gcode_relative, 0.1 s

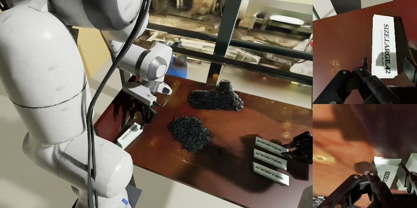R 423 -322 21, 5 56 -83, -99 12 2, 37. L 299 278 56, -51 15 -85, 27 96 0, 59. Camera -119 12 731, 61 25 -75, 37 -93 -1

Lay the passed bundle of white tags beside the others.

T1 G91 G1 X0.3 Y0.3 Z0.3 A0.0 B0.0 C0.0 S0.0
T2 G91 G1 X0.1 Y-0.2 Z-4.5 A0.0 B0.0 C0.0 S59.3
